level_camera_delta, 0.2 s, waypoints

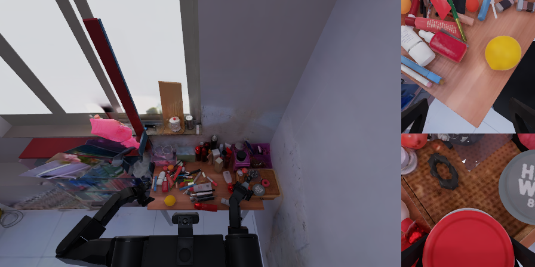R 263 1139 463, 36 83 43, 78 -1 -63, 72. L -348 1108 429, 47 82 33, 57 0 -82, 85. Camera 1241, -2 77 64, 100 2 0

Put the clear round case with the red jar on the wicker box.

R503503503501500500489 L500500500500500500502
